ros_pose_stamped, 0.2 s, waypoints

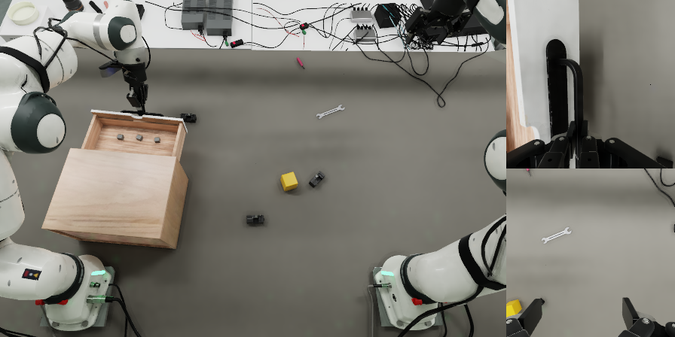R 611 -509 429, -3 3 -100, 4 -100 -3, 89. L 556 375 154, -55 3 -84, 83 -8 -55, 10. Camera -54 -17 1074, 39 -1 -92, 0 -100 1
right_pose: {position: {x: 0.6112, y: -0.5087, z: 0.4294}, orientation: {x: -1.000, y: -0.022, z: 0.015, w: 0.016}}
right_gripper: {position: 0.0890}
left_pose: {position: {x: 0.5562, y: 0.3748, z: 0.1540}, orientation: {x: -0.706, y: -0.648, z: 0.201, w: 0.205}}
left_gripper: {position: 0.0104}

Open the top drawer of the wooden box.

left_pose: {position: {x: 0.5605, y: 0.3792, z: 0.1540}, orientation: {x: -0.704, y: -0.651, z: 0.193, w: 0.209}}
left_gripper: {position: 0.0003}
